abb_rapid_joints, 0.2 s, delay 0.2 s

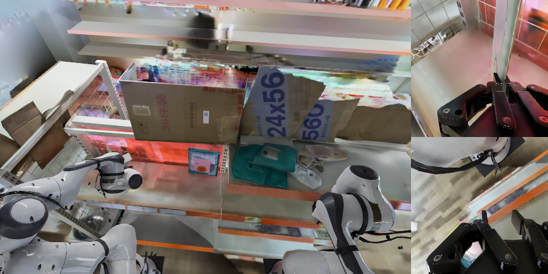R joints -2 -73 -8 -161 -15 81 33, 150 -431 328, -15 -10 -98, 64 75 -17, 43. L joints -79 -39 101 -149 131 125 62, 495 569 111, 53 56 -64, 66 -74 -11, 8. Camera -94 75 1138, 65 -1 -76, 2 -100 3
T_ROB_R: MoveAbsJ [-2.5,-72.6,-8.1,-161.4,-14.7,81.1,32.8], vmax, fine, tool0;
T_ROB_R: g_MoveTo 43.1;
T_ROB_L: MoveAbsJ [-78.6,-39.4,101.4,-148.8,131.4,124.6,61.7], vmax, fine, tool0;
T_ROB_L: g_MoveTo 8.5;

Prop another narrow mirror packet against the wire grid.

T_ROB_R: MoveAbsJ [-9.8,-68.3,-38.0,-160.7,-25.3,90.1,16.3], vmax, fine, tool0;
T_ROB_R: g_MoveTo 43.3;
T_ROB_L: MoveAbsJ [-98.7,-47.4,117.7,-136.3,137.1,102.0,50.9], vmax, fine, tool0;
T_ROB_L: g_MoveTo 0.0;
